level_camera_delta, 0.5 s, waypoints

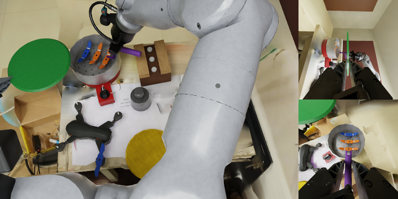R -155 715 533, -39 91 15, 35 -1 94, 17. L -463 701 414, 83 0 56, 0 -100 1, 5. Camera 876, -6 90 43, 100 7 0

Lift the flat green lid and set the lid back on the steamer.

R500500500500500500485 L471484496502503500495
